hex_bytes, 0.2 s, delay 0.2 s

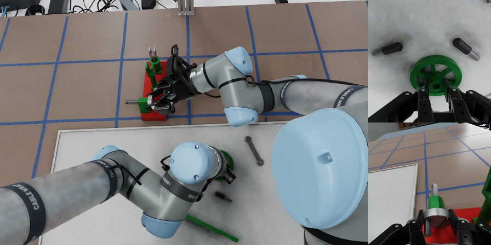R -131 723 395, -83 55 -6, 3 15 99, 46. L 74 759 205, 24 94 24, -70 0 71, 26. Camera 792, -3 91 41, 100 4 0

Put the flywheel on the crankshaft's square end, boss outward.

800800800800800800ED87A484A6C681C8227C1FEC
